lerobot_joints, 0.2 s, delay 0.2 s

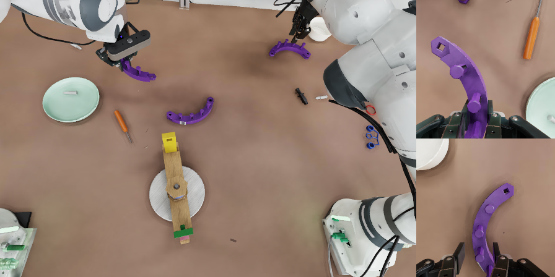R joints 42 70 -62 -71 61 107 71, 743 -456 66, -1 0 -100, -100 0 1, 43. L joints 99 -32 -130 -113 -28 130 126, 504 205 120, 0 5 -100, -63 77 4, 25. Camera -3 7 706, 38 -11 -92, -4 -99 10
{"right_j1.pos": 41.7, "right_j2.pos": 69.7, "right_j3.pos": -62.1, "right_j4.pos": -70.9, "right_j5.pos": 61.1, "right_j6.pos": 107.0, "right_j7.pos": 70.7, "right_grip.pos": 48, "left_j1.pos": 99.2, "left_j2.pos": -32.0, "left_j3.pos": -129.7, "left_j4.pos": -113.1, "left_j5.pos": -28.1, "left_j6.pos": 129.7, "left_j7.pos": 125.9, "left_grip.pos": 28}

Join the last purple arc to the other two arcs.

{"right_j1.pos": 41.7, "right_j2.pos": 69.7, "right_j3.pos": -62.1, "right_j4.pos": -70.9, "right_j5.pos": 61.1, "right_j6.pos": 107.0, "right_j7.pos": 70.7, "right_grip.pos": 48, "left_j1.pos": 110.4, "left_j2.pos": -35.2, "left_j3.pos": -146.3, "left_j4.pos": -110.1, "left_j5.pos": -27.0, "left_j6.pos": 137.3, "left_j7.pos": 159.5, "left_grip.pos": 0}
